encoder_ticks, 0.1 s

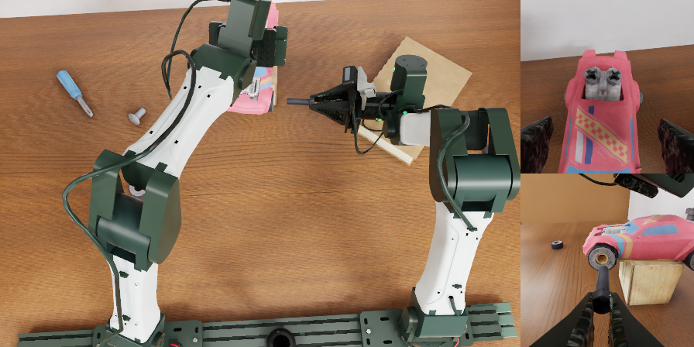R joints -2 130 66 34 -82 -28, 440 -96 103, 16 99 -7, 99 -16 -2, 18. L joints -25 122 103 -24 -11 -11, 543 26 187, 74 -14 -65, -17 -99 2, 92. Camera 16 28 886, 33 -1 -94, -5 -100 -1
2021,3532,2797,2439,1113,1727,18,1758,3431,3217,1780,1925,1919,92

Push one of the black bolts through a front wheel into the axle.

2021,3532,2797,2439,1113,1727,4,1759,3431,3214,1781,1924,1920,93
